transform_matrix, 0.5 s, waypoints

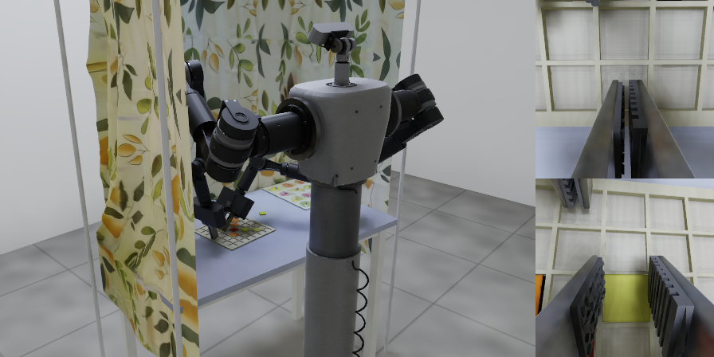R 461 120 24, 2 60 -80, 99 10 10, 24. L 424 181 21, 3 -24 -97, -99 -10 0, 3. Camera -1028 1153 875, 72 -61 -34, -65 -76 0
right matrix: -0.143 0.990 0.023 0.461 0.796 0.101 0.596 0.120 0.588 0.103 -0.802 0.024; gripper: 0.024
left matrix: 0.100 -0.995 0.027 0.424 -0.965 -0.104 -0.242 0.181 0.244 -0.002 -0.970 0.021; gripper: 0.003

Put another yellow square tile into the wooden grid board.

right matrix: -0.146 0.989 0.026 0.459 0.795 0.102 0.599 0.119 0.589 0.108 -0.801 0.024; gripper: 0.022
left matrix: 0.098 -0.995 0.027 0.423 -0.965 -0.102 -0.241 0.181 0.242 -0.002 -0.970 0.021; gripper: 0.001
